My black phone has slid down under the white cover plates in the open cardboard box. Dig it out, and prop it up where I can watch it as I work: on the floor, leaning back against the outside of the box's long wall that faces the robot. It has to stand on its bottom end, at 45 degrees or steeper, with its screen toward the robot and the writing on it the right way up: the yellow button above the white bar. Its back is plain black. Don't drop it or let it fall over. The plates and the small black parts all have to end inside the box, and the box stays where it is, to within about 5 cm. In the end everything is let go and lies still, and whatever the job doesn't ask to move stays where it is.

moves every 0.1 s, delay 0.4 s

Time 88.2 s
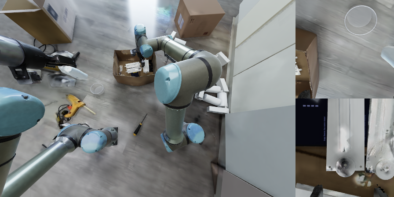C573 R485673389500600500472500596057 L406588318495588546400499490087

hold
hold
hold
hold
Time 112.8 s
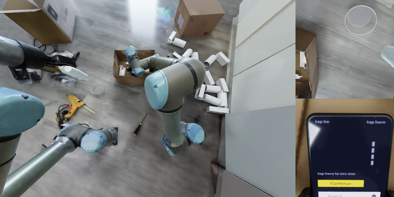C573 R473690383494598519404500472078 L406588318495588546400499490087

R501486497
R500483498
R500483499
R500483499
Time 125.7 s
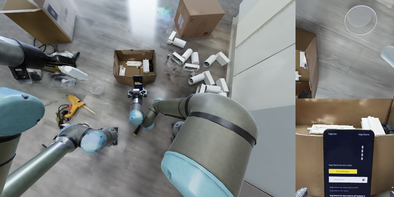C573 R487659323496554584600500506087 L406588318495588546400499490087

hold
hold
hold
hold
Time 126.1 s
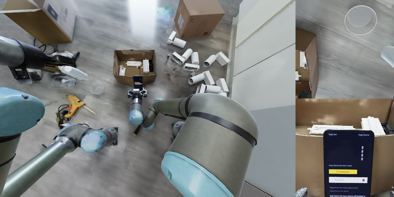C573 R487659323495554584600500505087 L406588318495588546400499490087

hold
hold
hold
hold
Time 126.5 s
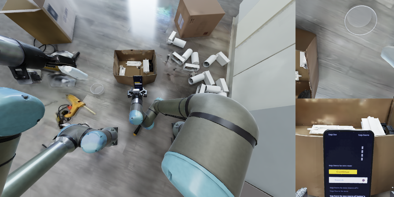C573 R487659323495554584600500505087 L406588318495588546400499490087

done
